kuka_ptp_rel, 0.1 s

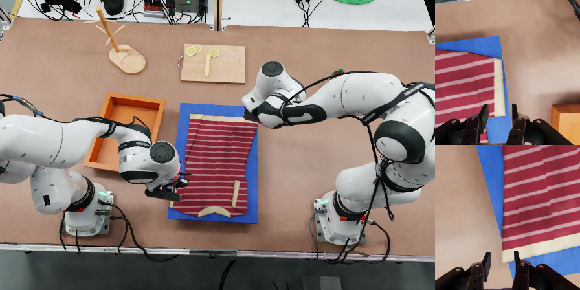R joints -2 1 47 -139 -4 140 -118, 344 -184 147, 1 -3 -100, 24 97 -2, 38. L joints -71 -16 -15 -160 -6 142 108, 39 164 141, 0 5 -100, 14 99 5, 38. Camera -276 0 1282, 40 -1 -92, 3 -100 2

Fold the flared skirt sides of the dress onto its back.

R: PTP_REL {A1 -0.07, A2 0.31, A3 -0.20, A4 0.31, A5 -0.19, A6 -0.13, A7 -0.11}
R: GRIP(37.1)
L: PTP_REL {A1 -0.29, A2 -0.15, A3 -0.18, A4 -0.14, A5 -0.28, A6 0.04, A7 -0.31}
L: GRIP(37.8)
